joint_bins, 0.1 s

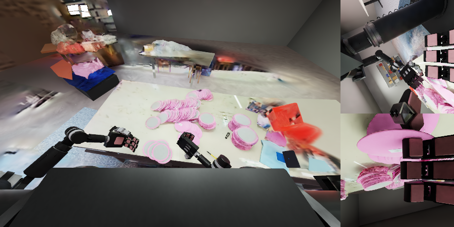R joints 96 -90 -103 -65 -58 -38 -13, 496 -167 101, 44 39 -81, 86 7 50, 2, tips -19 94 159, -32 92 123, -38 112 101, -34 133 78. L joints 53 42 129 92 -73 -66 93, 424 277 249, 60 -80 6, 41 37 83, 60, tips -25 -97 159, -21 -160 171, -29 -182 148, -29 -198 118. Torso joints 17. Base. Camera 108 -2 932, 65 0 -76, 0 -100 0

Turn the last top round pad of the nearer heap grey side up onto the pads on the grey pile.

127 129 127 125 127 130 130 4 128 128 128 128 128 128 128 128 128 128 128 128 127 128 127 129 128 127 127 124 128 128 128 128 128 128 128 128 128 128 128 128 128 128 128 128
